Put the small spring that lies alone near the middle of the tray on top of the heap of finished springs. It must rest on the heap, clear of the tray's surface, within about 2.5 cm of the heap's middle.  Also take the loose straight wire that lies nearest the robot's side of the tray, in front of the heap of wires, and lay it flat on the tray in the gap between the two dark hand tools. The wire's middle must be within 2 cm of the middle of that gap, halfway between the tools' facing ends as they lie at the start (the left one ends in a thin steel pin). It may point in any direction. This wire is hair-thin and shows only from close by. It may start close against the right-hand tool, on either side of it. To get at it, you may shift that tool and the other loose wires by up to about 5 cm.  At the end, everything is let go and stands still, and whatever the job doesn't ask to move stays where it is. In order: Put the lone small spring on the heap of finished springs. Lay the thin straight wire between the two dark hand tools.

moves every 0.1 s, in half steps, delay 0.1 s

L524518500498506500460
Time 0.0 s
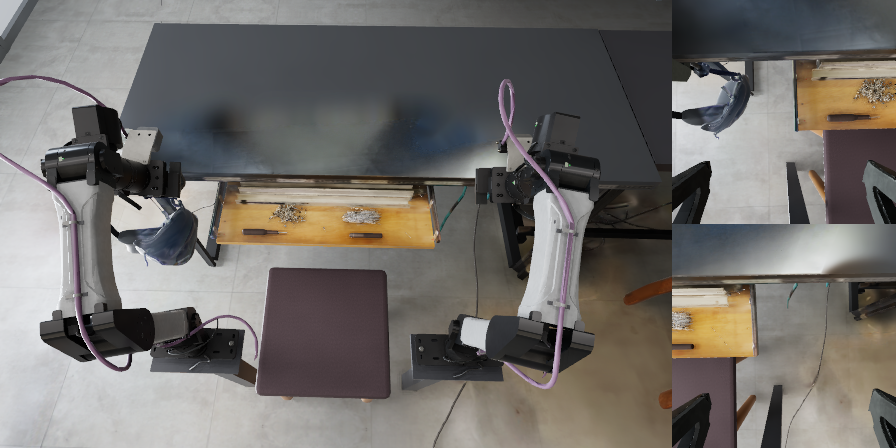C563 R586674361503590544600497499090 L408672360500588548600502496090

L550534502494512502460
L570548501494516502460
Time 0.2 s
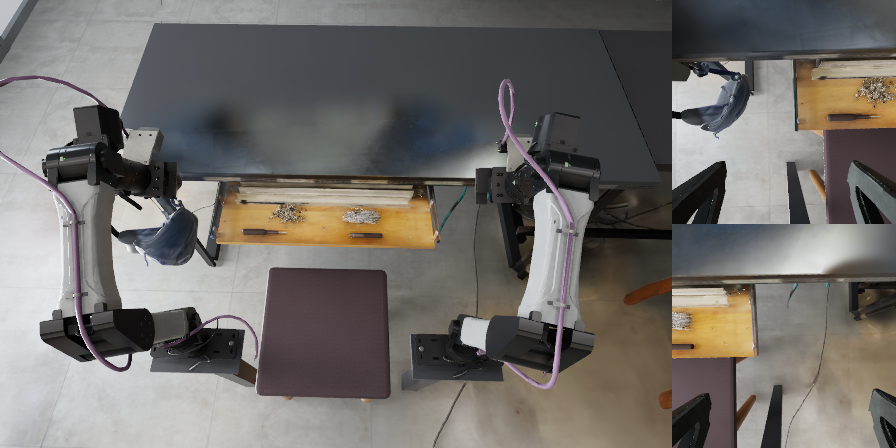C563 R586674361503590544600497499090 L411674360501589546600503492050

L550532502498508502473
L544528505500504504483
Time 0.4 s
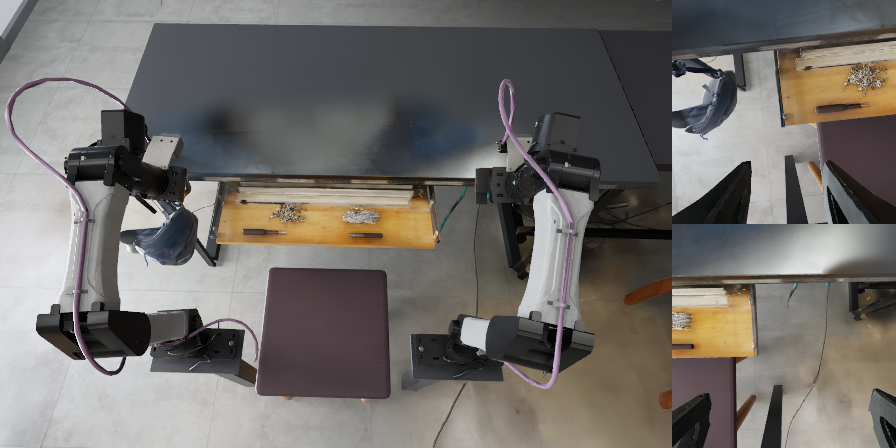C563 R586674361503590544600497499090 L418679359504590542599502485028

L549528508502506504500
L563538507500510504500
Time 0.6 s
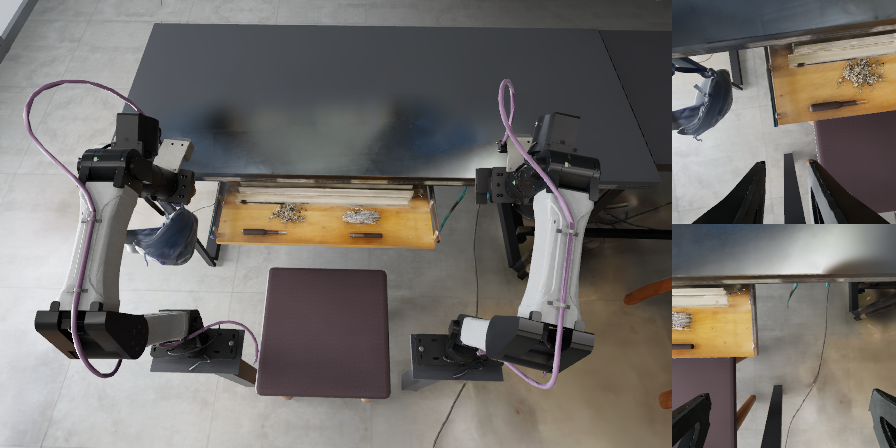C563 R586674361503590544600497499090 L421681360504591542599503483024

L546530505500506502500
L545528507500504502500
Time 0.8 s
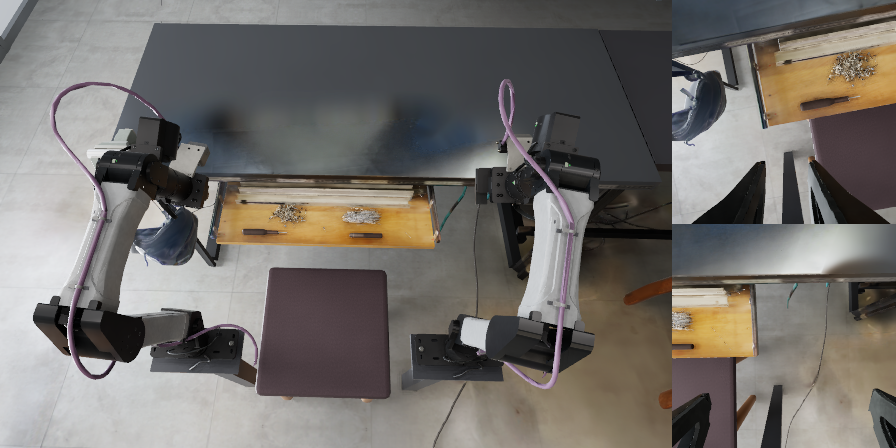C563 R586674361503590544600497499090 L427685359506591540597504478024

L551534510500506502500
L563546509496510504500
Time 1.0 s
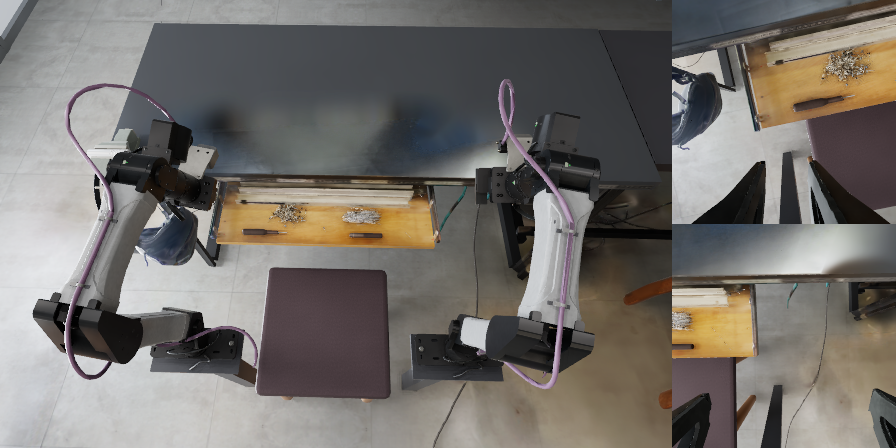C563 R586674361503590544600497499090 L430686360506591540597504476024

L549540508496508502500
L547540513496506504500
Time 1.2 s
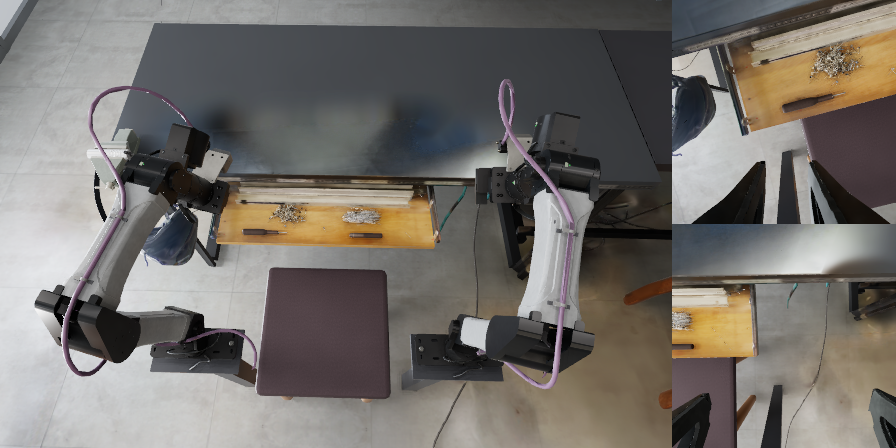C563 R586674361503590544600497499090 L436691360508592537595504470024

L553540512498506504500
L565550509496510504500
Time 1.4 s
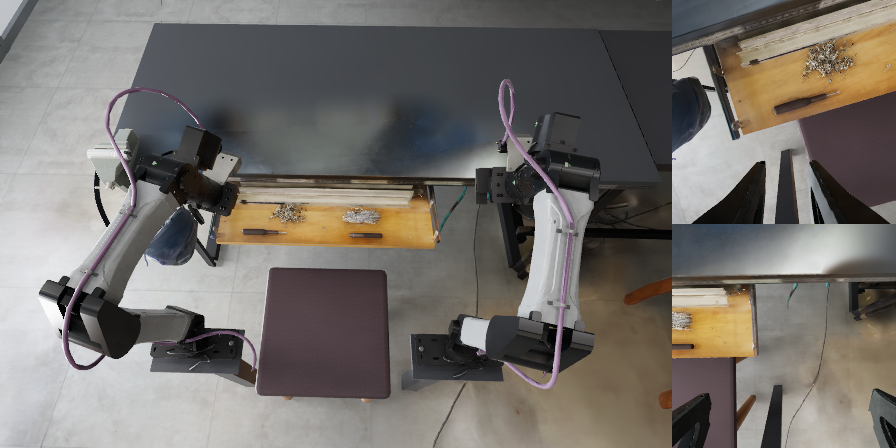C563 R586674361503590544600497499090 L439693360508593537595505468024

L551540506496508502500
L549540508496506502500
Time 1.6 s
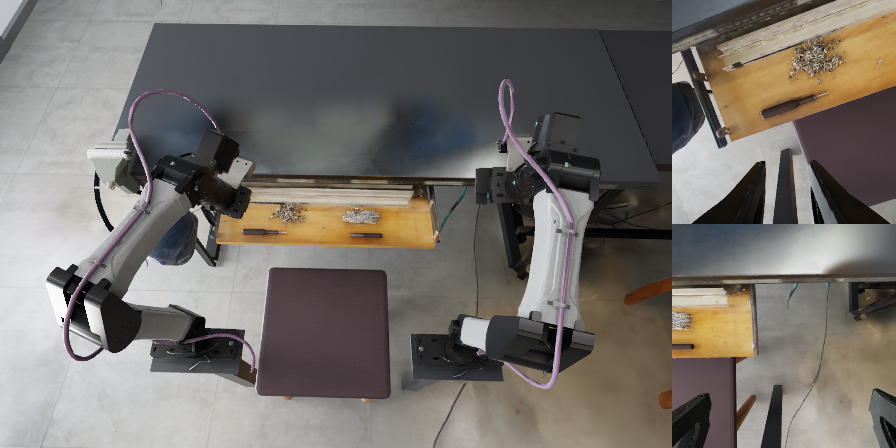C563 R586674361503590544600497499090 L445697360509594534593505463024

L555540510498508502500
L567550509496512504500
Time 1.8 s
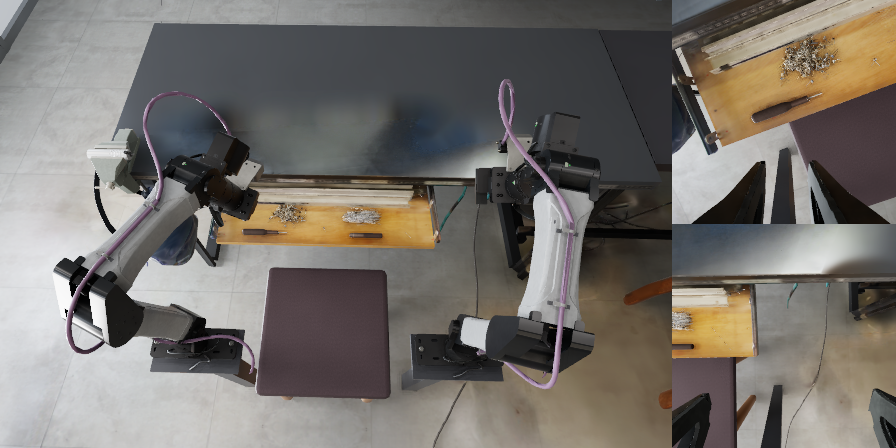C563 R586674361503590544600497499090 L448699361509594534592505461024

L551544506496508504500
L549542508496506504500
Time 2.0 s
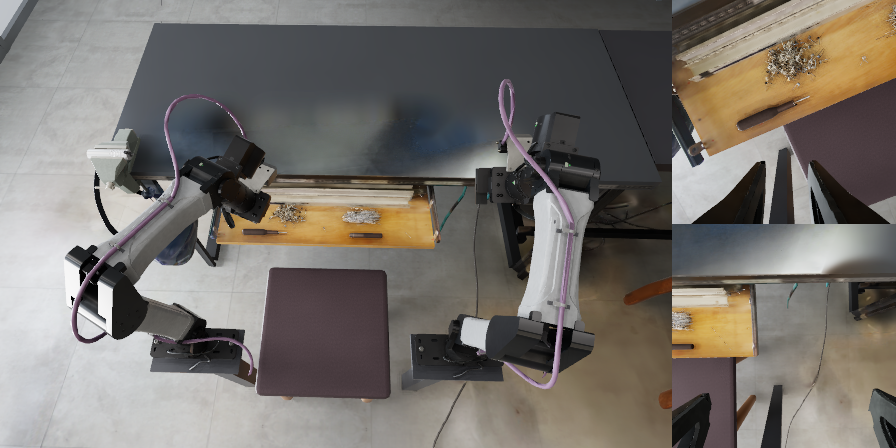C563 R586674361503590544600497499090 L454704361510595531590505456024

L555542508496508502500
L569550507494512504500
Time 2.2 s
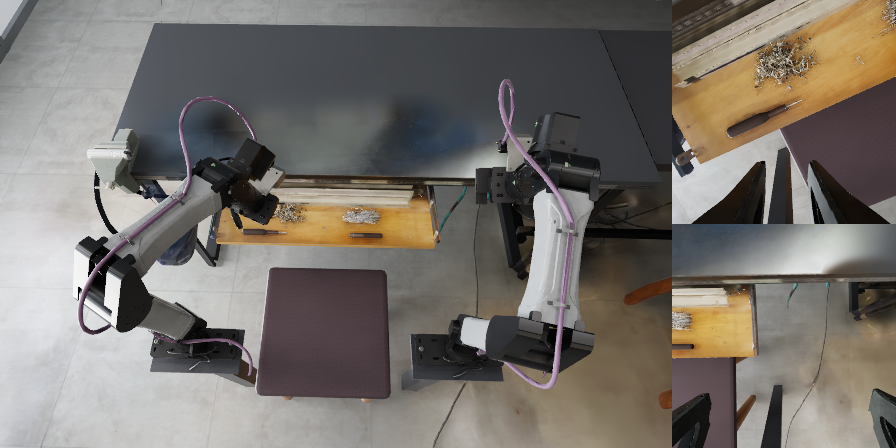C563 R586674361503590544600497499090 L458706361510595530589505454024

L555538506496510502500
L555534510498508502500
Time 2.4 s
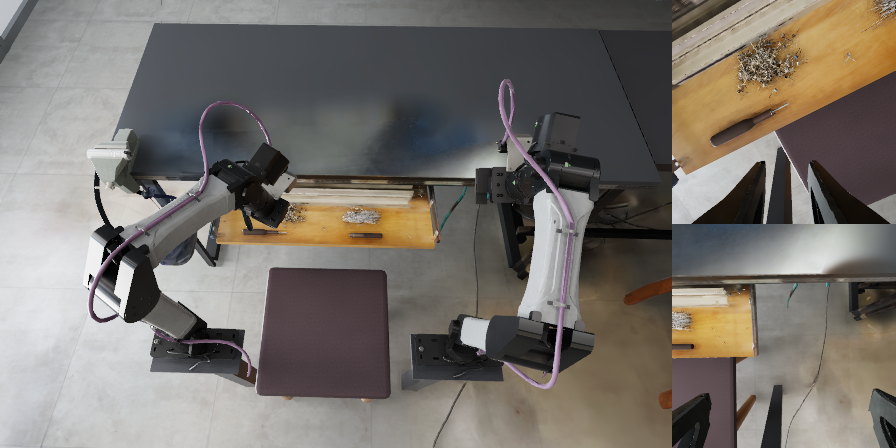C563 R586674361503590544600497499090 L463712361509596525586505450024

L561528514500510500500
L577538512498514500500
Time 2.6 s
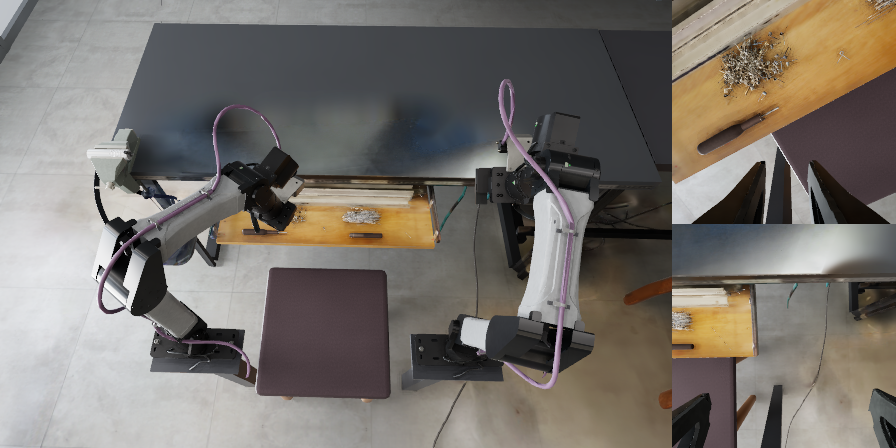C563 R586674361503590544600497499090 L466714361509596525585505448024

L561530512498510500500
L559530510496514500500
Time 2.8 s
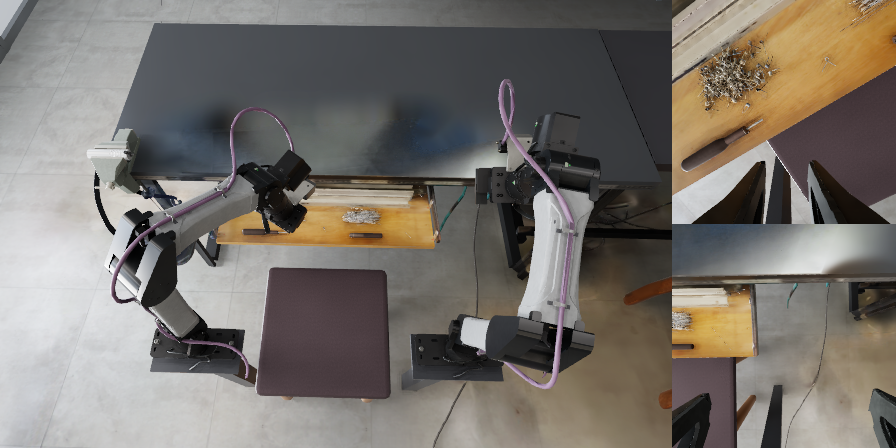C563 R586674361503590544600497499090 L472719361509597522582506444024

L565530511494520500500
L565528509492520501500
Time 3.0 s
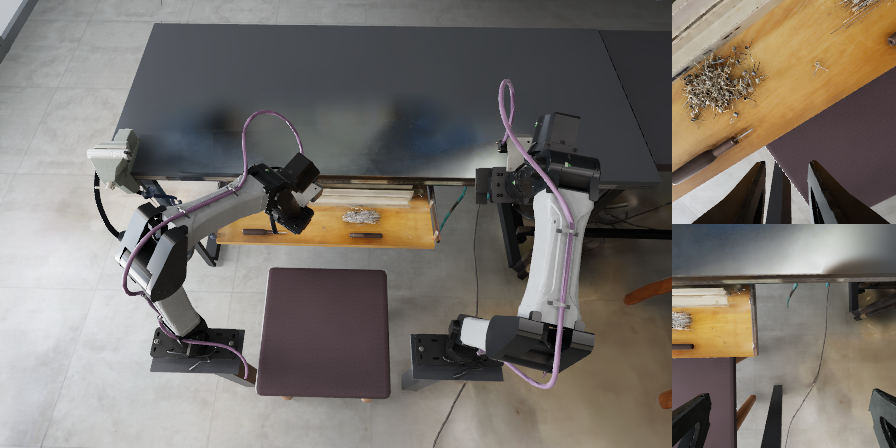C563 R586674361503590544600497499090 L475720363509597522581506442024

L561536508494516500500
L549536506496510498500
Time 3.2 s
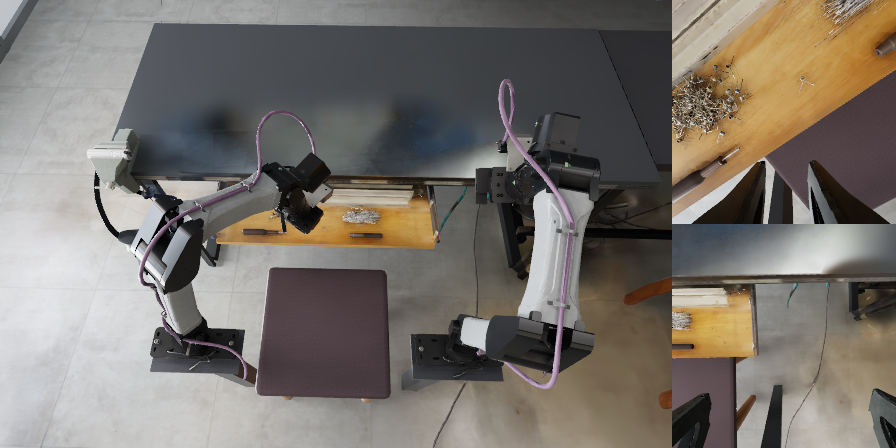C563 R586674361503590544600497499090 L480724363509598519578505438024

L545534509498506498500
L535522507
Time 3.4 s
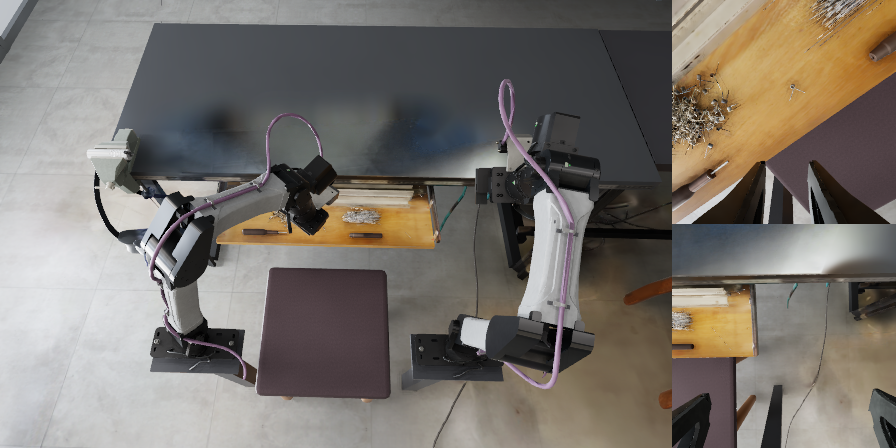C563 R586674361503590544600497499090 L482727364508598518577505436024

L527518510
L517516513
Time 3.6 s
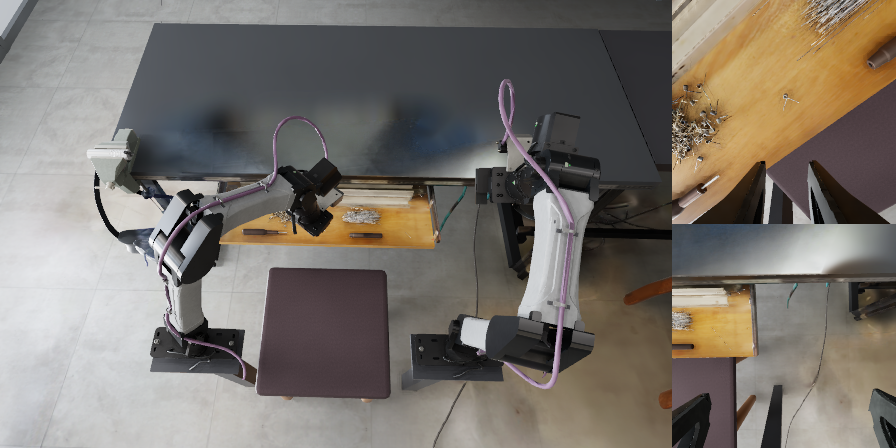C563 R586674361503590544600497499090 L484729364509598518576505436024

L515518517
L513520515
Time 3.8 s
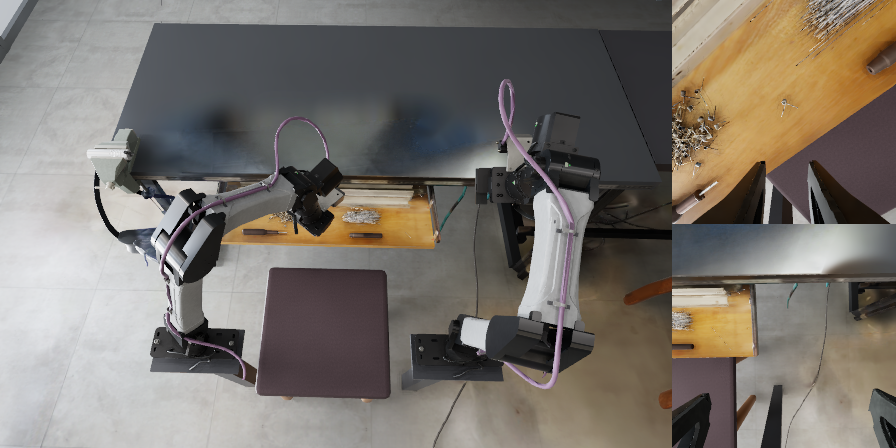C563 R586674361503590544600497499090 L485730365509598519577505436024

L513518513
L513516513
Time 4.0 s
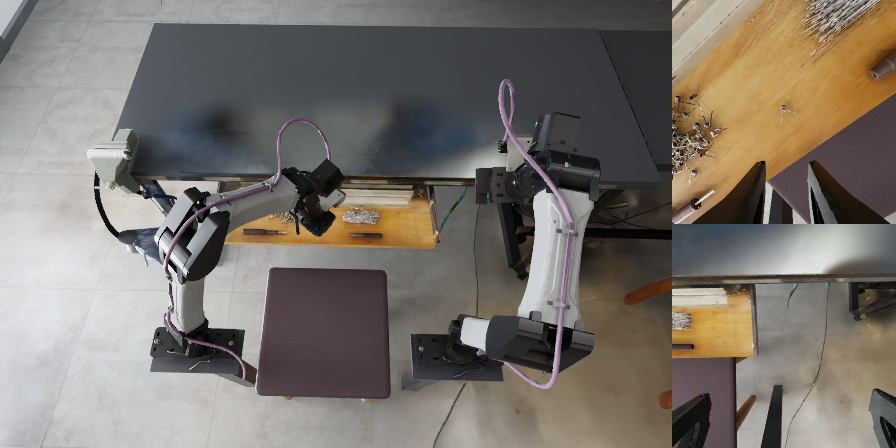C563 R586674361503590544600497499090 L485732366509598518576505436024

L511514513
L509516515
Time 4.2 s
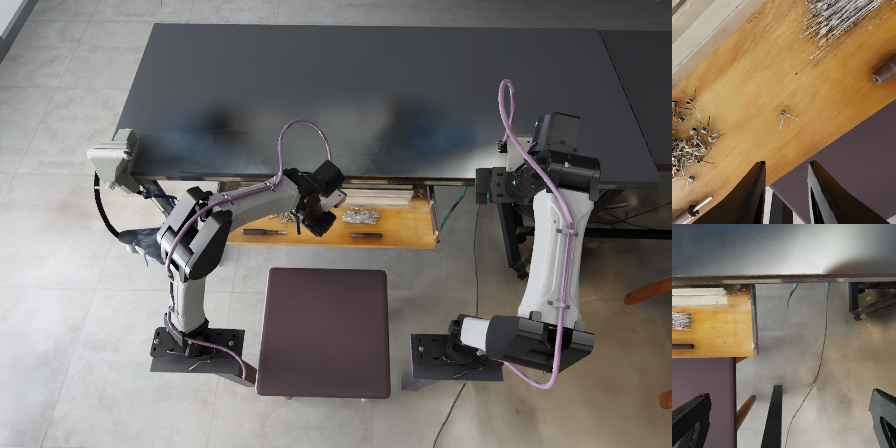C563 R586674361503590544600497499090 L486733366509598519576505435024

L507512512
L507506510
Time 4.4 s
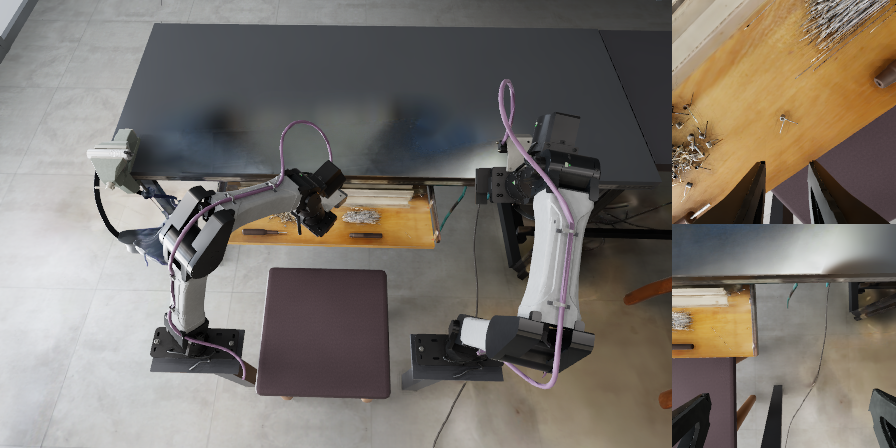C563 R586674361503590544600497499090 L486734367509598519576505435024

L507502508
L506502506
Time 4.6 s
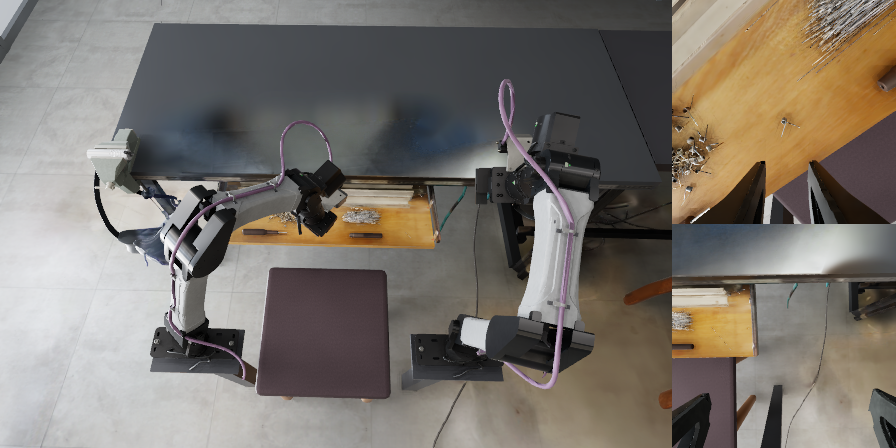C563 R586674361503590544600497499090 L486734367509598519576505435024

L504502506
L504502504
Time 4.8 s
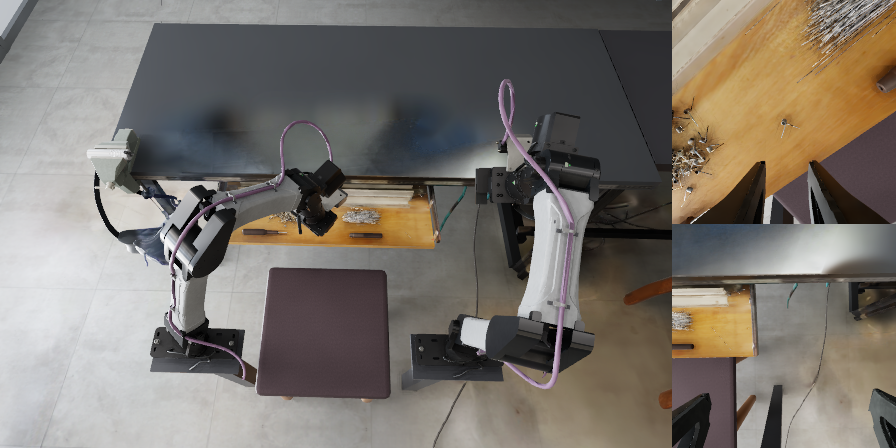C563 R586674361503590544600497499090 L486734367510598519576505435024

L502502504
hold
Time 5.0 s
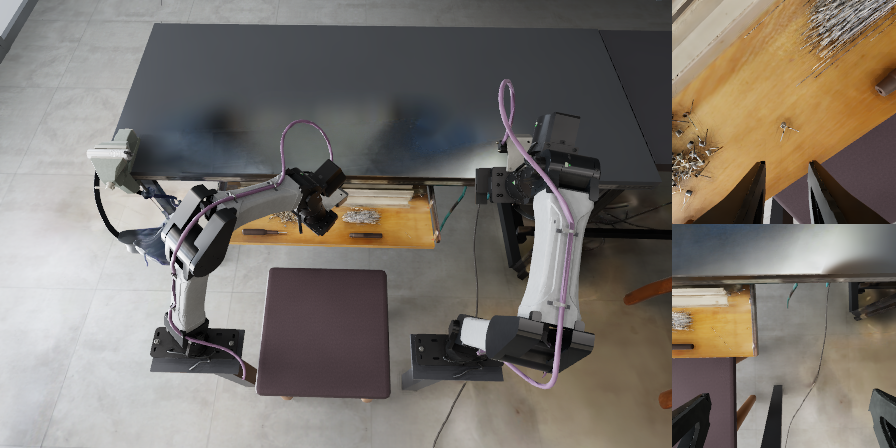C563 R586674361503590544600497499090 L487734368510598519576504435024

hold
hold
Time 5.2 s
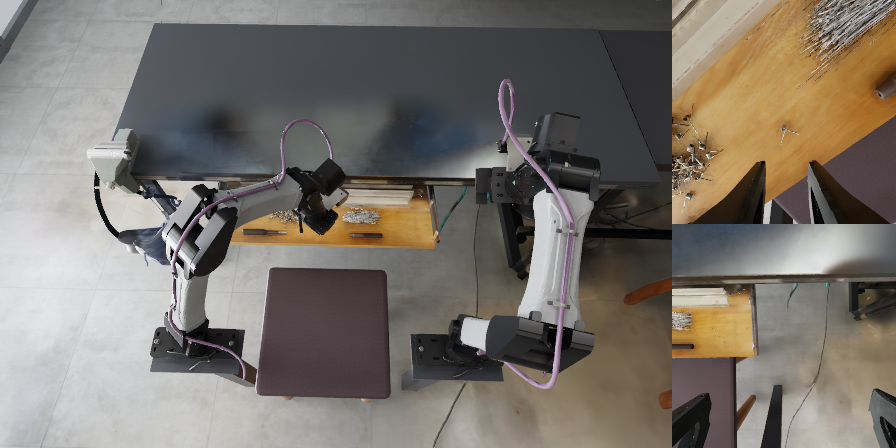C563 R586674361503590544600497499090 L487734368511598519576504435024

L498502496
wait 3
L500508502502482500500
L502514506504466498500
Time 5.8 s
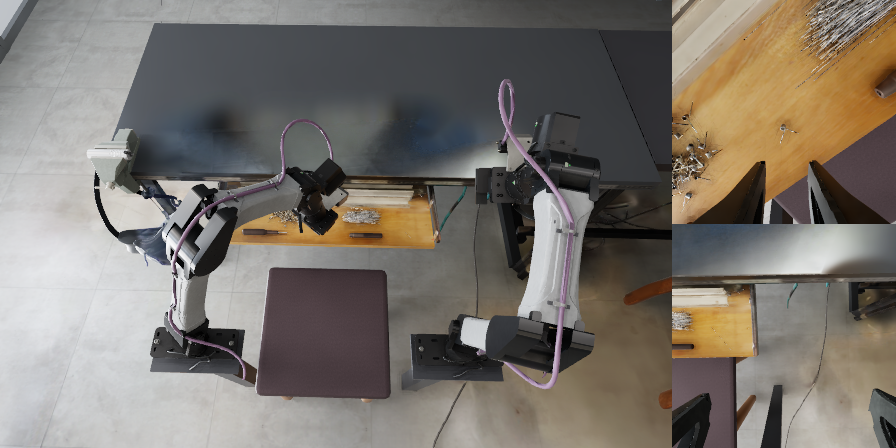C563 R586674361503590544600497499090 L487734368510598518576504436024

L505520508508452495500
L503526512510444497500
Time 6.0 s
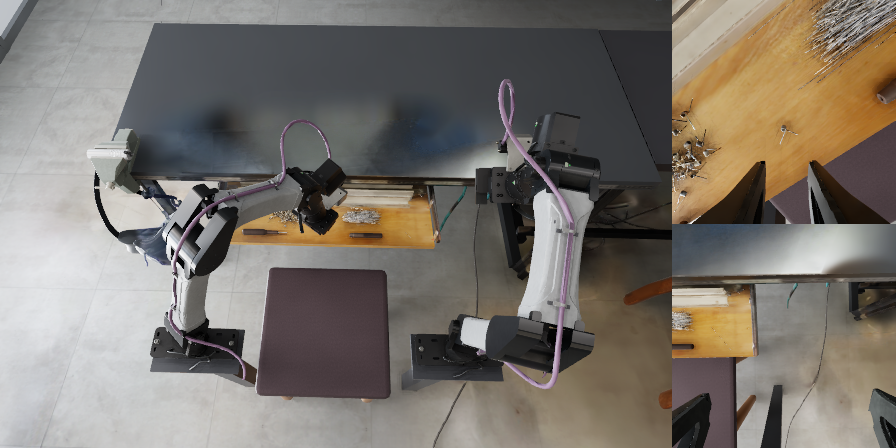C563 R586674361503590544600497499090 L487735369510598519582503444024

L501528510512442497500
L501530510512440499500
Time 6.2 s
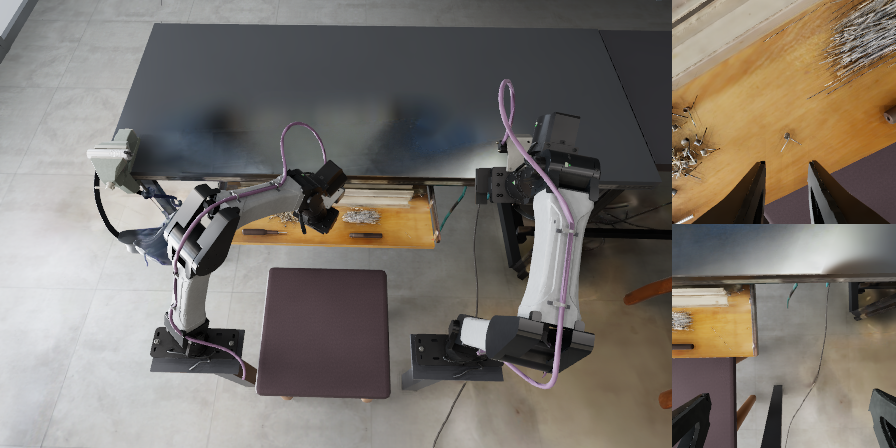C563 R586674361503590544600497499090 L488737369508597522589503455024

L499530508510452499500
L499528510508464499500
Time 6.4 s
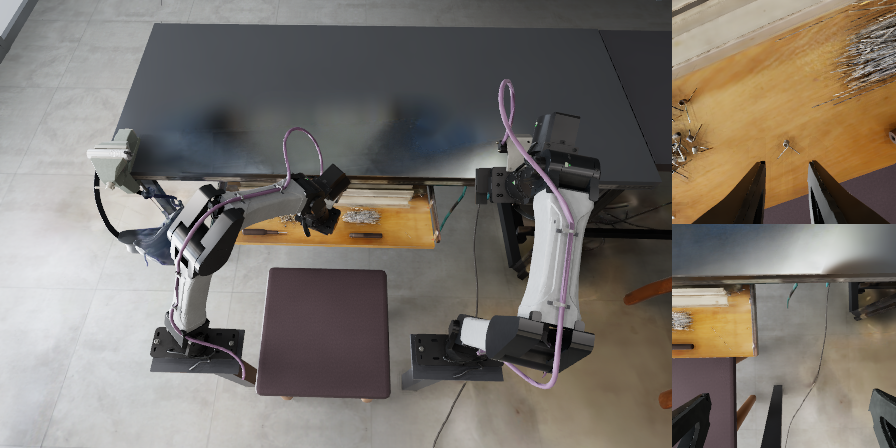C563 R586674361503590544600497499090 L489739369506597524594503466024

L496528506506478502500
L494526504506486502500
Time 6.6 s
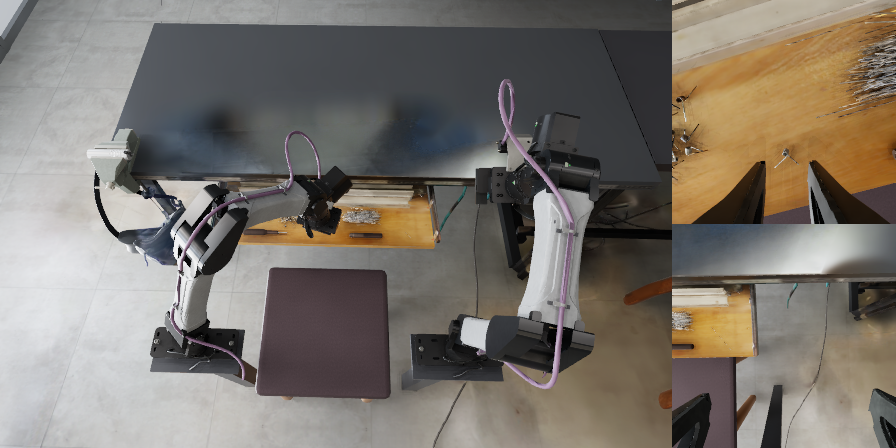C563 R586674361503590544600497499090 L489740370505597525596502472024

L494522500506492504500
L492522499506494504500
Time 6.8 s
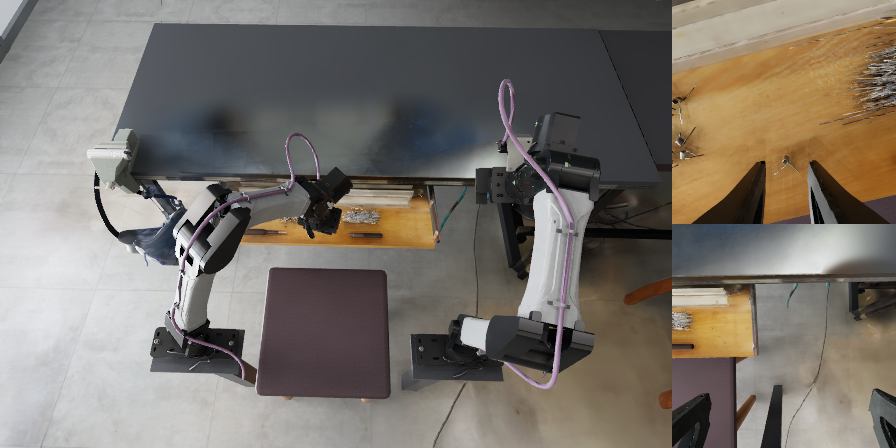C563 R586674361503590544600497499090 L489742370505597525596502474024

L494524498504496504500
L494522498504496504500
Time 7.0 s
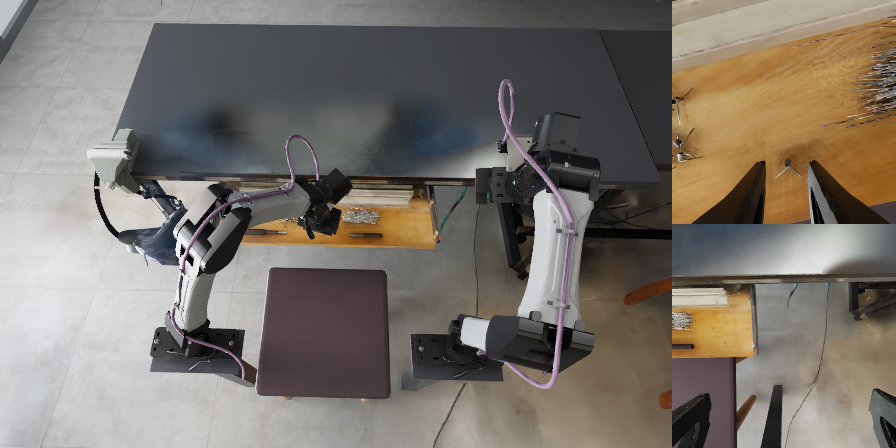C563 R586674361503590544600497499090 L489742370505596526597502474024

L494518498504498504500
L494514498504498504500
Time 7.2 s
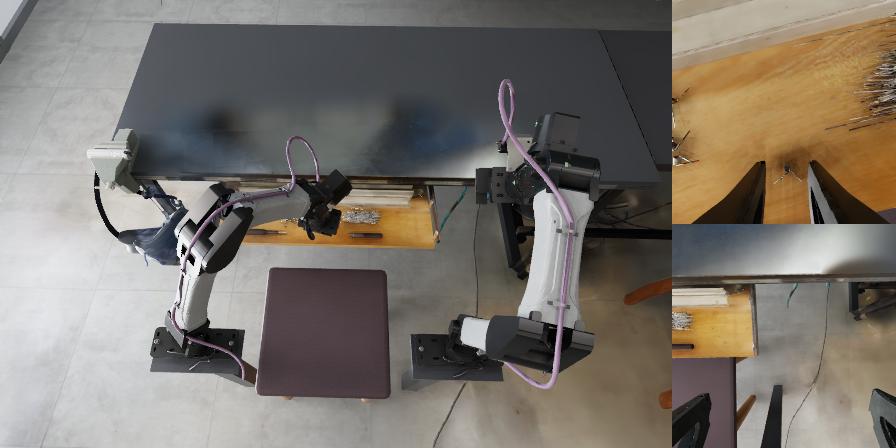C563 R586674361503590544600497499090 L489743370505597526597502474024

L494510498504498504500
L494510498504498504500
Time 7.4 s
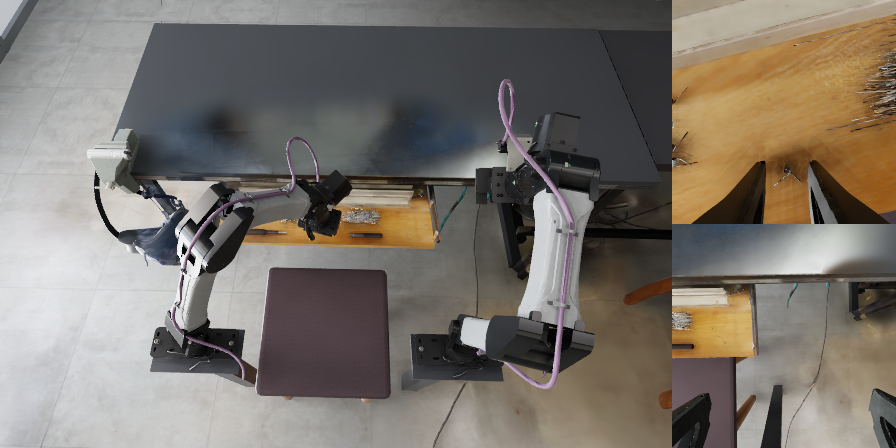C563 R586674361503590544600497499090 L489744370505596526597502474024

L494510496504498504500
L494508496
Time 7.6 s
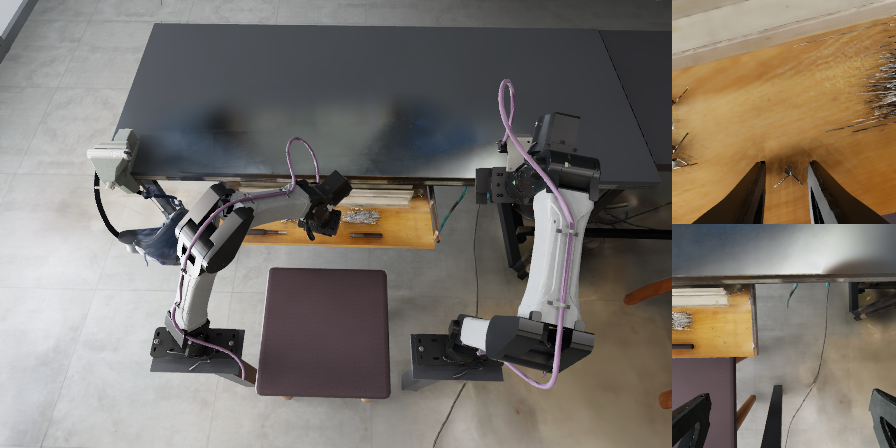C563 R586674361503590544600497499090 L489744370504596527597503475024

L496504498
L496504498
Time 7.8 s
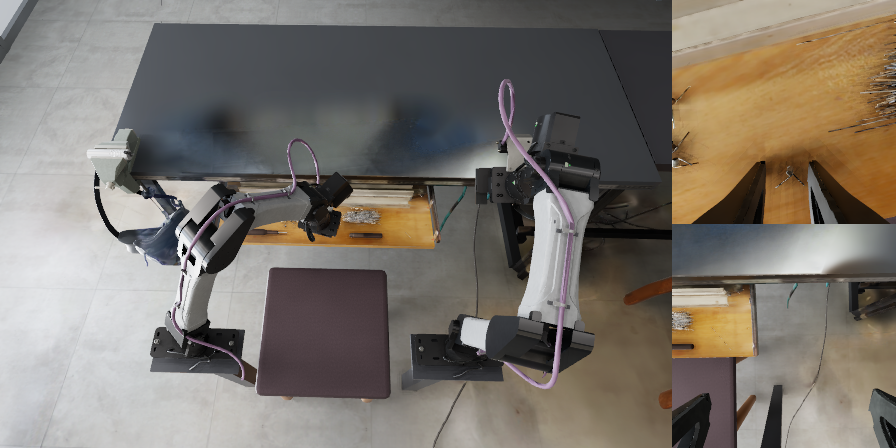C563 R586674361503590544600497499090 L489744370503596528597504475024

L496504496
L496504496
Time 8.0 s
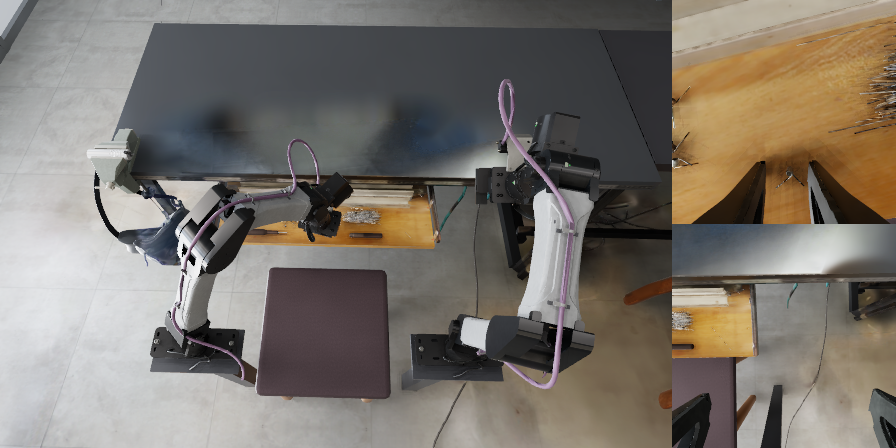C563 R586674361503590544600497499090 L489744370503596528597504475024

L496504496
L496504496
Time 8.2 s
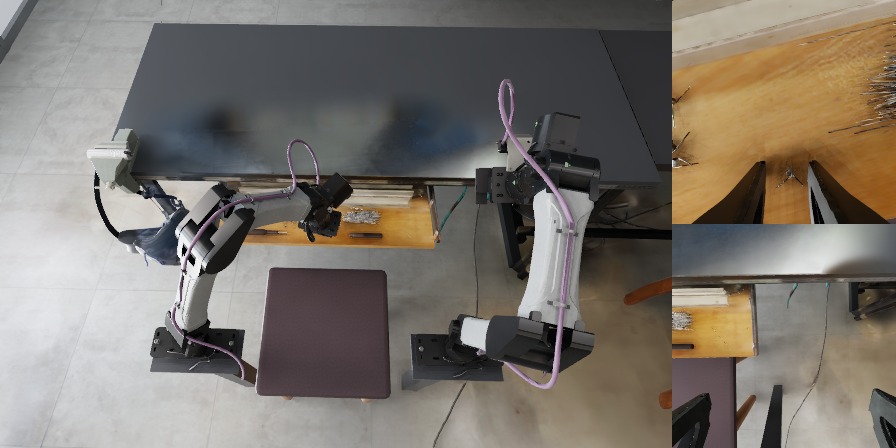C563 R586674361503590544600497499090 L489744370503596528597504475024

L496504496
L496504496
L496504496
L496504496
L496504496498500500495
L496504496498500500495
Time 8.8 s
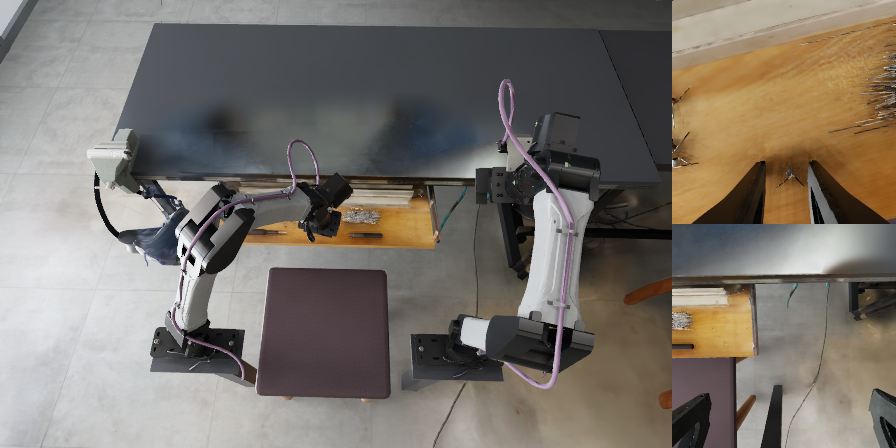C563 R586674361503590544600497499090 L489744370503596529597504475023

L498504496498500500494
L498504494496500500494
